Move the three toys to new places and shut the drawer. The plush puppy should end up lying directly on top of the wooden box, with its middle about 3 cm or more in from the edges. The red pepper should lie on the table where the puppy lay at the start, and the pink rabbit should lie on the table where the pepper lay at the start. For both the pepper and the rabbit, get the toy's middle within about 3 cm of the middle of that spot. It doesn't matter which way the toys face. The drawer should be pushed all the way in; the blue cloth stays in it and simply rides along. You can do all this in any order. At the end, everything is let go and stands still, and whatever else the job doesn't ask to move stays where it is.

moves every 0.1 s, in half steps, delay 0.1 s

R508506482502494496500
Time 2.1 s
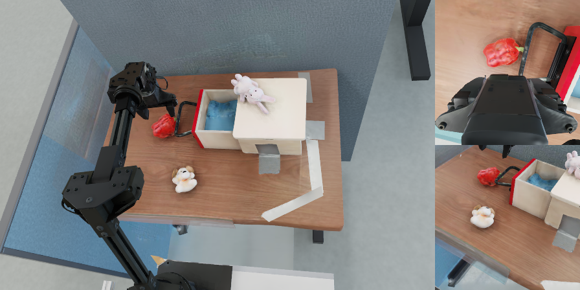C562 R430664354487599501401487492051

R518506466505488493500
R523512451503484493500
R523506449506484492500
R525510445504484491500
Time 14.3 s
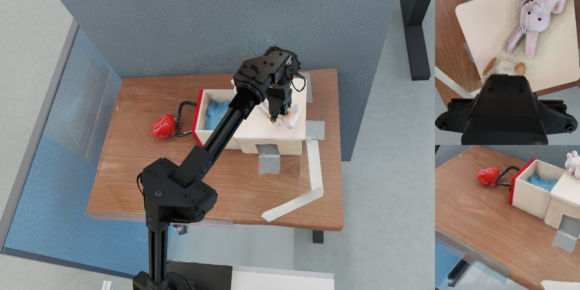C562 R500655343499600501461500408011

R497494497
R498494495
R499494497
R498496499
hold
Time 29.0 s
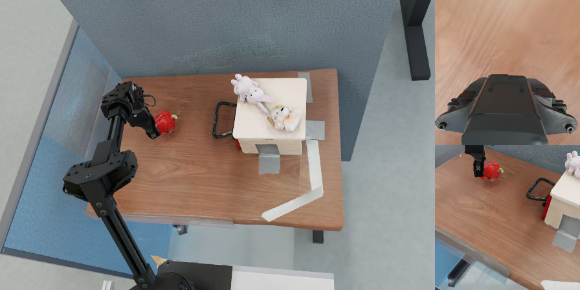C562 R418683356499600497544498410042

hold
hold
hold
hold
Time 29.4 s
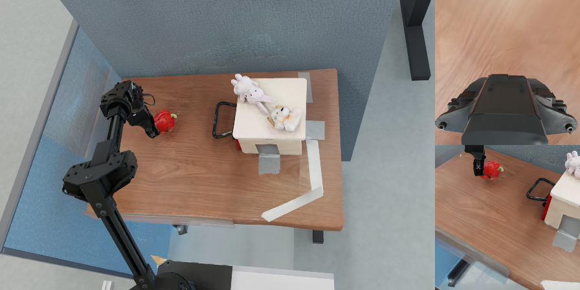C562 R418682356499600498544498410042

hold
R512504481
R525508461
R530506443
R531502437
R531500435504502502490
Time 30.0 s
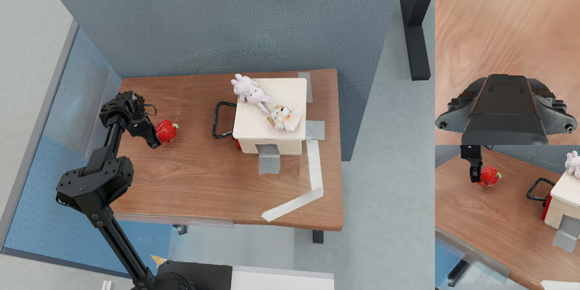C562 R420683347500600496544497410042

R533498436506504502490
R531500435
R531500435
R527500440
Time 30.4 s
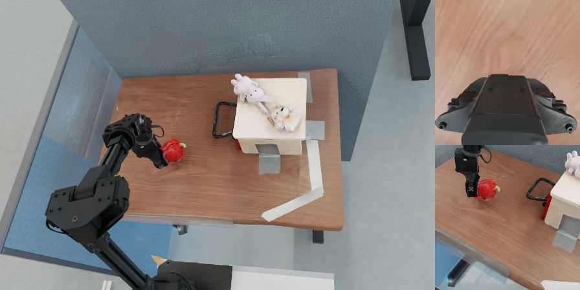C562 R426683334499600497544498410042

R525500450
R520500463
R516510472
R513516479
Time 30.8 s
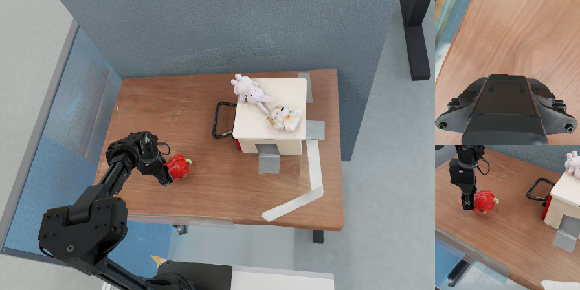C562 R429683324499600498544498410042

R512518481
R510514487
R507512494
R506516496501502498490
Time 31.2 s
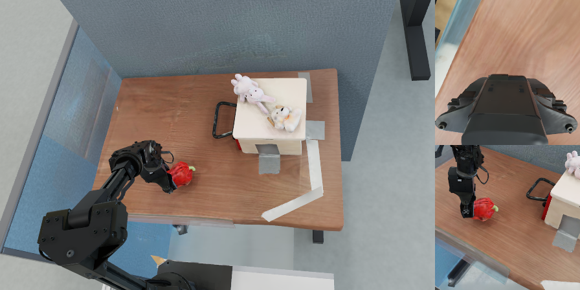C562 R431685321499600498544499410042

R506518496
R506520496
R504520495497502501490
R504514495497502501514
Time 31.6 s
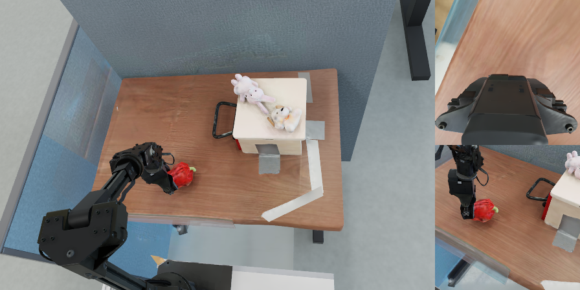C562 R431686321499600500543500410042

R505510498500502500510
R505510498500502500509
R505510498
R505510498
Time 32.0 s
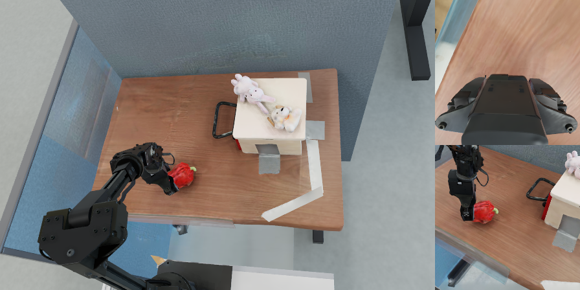C562 R431686321499600500543500410050

R506510496
R503506497
hold
hold
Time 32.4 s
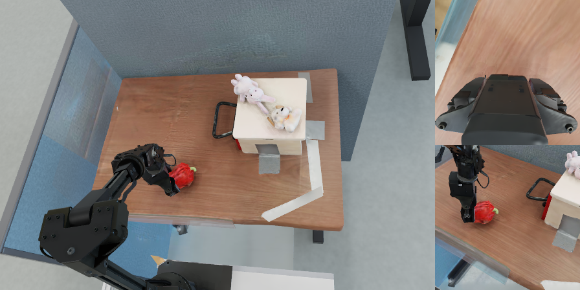C562 R431687321499600500543500410050

hold
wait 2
R502476505
R503452508503500499500
R517442516503506497500
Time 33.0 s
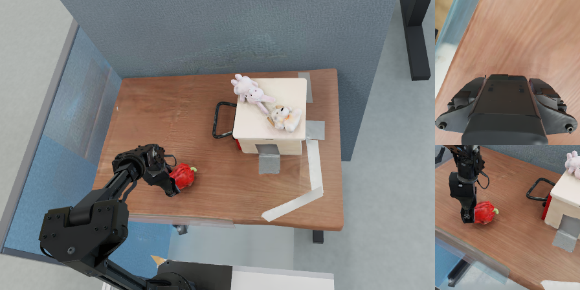C562 R431687320499600498542498409050

R532440528505510498500
R547456533501522498500
R557468535497532497500
R562470534497536497500
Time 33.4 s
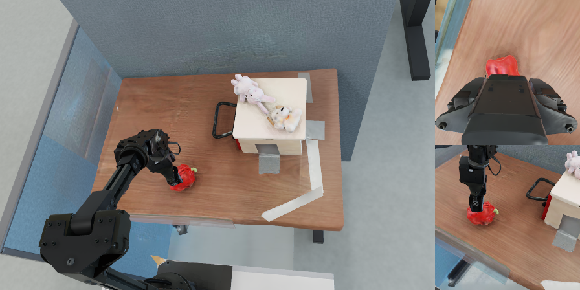C562 R437678325498600499533499406050

R559470535499534497500
R560472534499532497500
R559470535499532497500
R557470535498534499500
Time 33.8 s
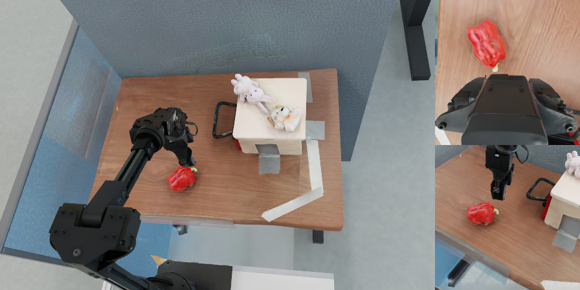C562 R448672333498600500510500401050

R558470533498534499500
R560472532497534497500
R558472533497532497500
R557472535498532499500
